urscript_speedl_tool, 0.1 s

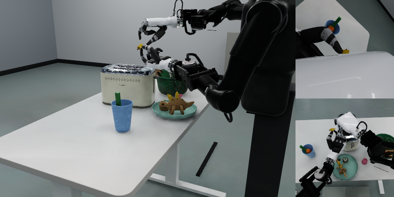R -15 135 1197, -50 66 -56, -82 -57 5, 30, tips -45 121 184, -47 173 203, -49 123 148, -68 130 137, -88 137 128. L -25 160 1173, -79 -60 10, -33 56 76, 11, tips 37 118 189, 39 167 199, 43 125 148, 65 130 141, 85 134 133. Camera 403, 0 31 95, 100 0 0

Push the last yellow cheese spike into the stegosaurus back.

speedl(in_tool([0.041, 0.017, 0.025, -0.16, 0.07, 0.00]), a=5) # right
rq_move(157) # right
set_thumb([0.000, 0.000, 0.000]) # right
set_index([0.000, 0.000, 0.000]) # right
set_middle([0.000, 0.000, 0.000]) # right
set_ring([0.000, 0.000, 0.000]) # right
set_little([0.000, 0.000, 0.000]) # right
speedl(in_tool([-0.003, 0.005, 0.015, 0.01, -0.09, 0.04]), a=5) # left
rq_move(255) # left
set_thumb([0.000, 0.000, 0.000]) # left
set_index([0.000, 0.000, 0.000]) # left
set_middle([0.000, 0.000, 0.000]) # left
set_ring([0.000, 0.000, 0.000]) # left
set_little([0.000, 0.000, 0.000]) # left
